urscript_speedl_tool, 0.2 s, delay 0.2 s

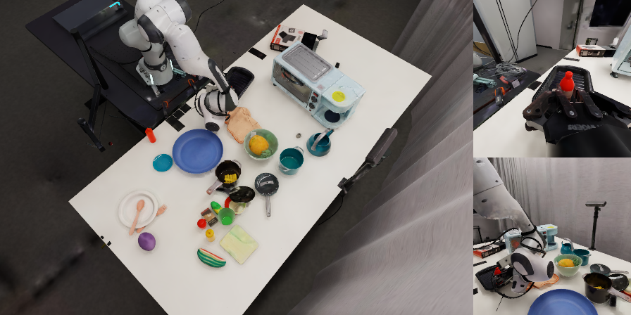R -38 1324 1094, 20 30 93, 98 0 -21, 31. Camera 1380, 0 89 45, 100 0 0

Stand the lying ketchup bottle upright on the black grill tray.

speedl(in_tool([0.001, 0.002, -0.001, 0.00, 0.00, 0.00]), a=5)
rq_move(87)
